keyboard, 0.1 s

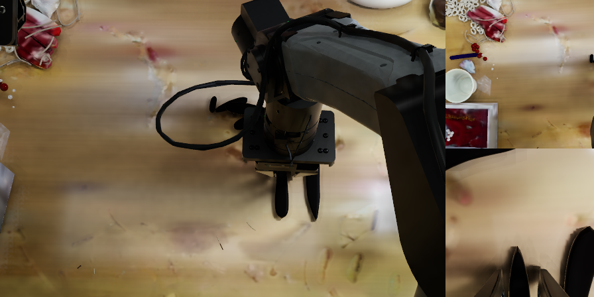R 68 675 292, 1 100 -3, 100 -1 -6, 24. L -217 372 298, 0 87 49, 100 2 -4, 98. Camera 693, -1 90 43, 100 1 0

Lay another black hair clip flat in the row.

R> a1 r8 w3 i2 j1
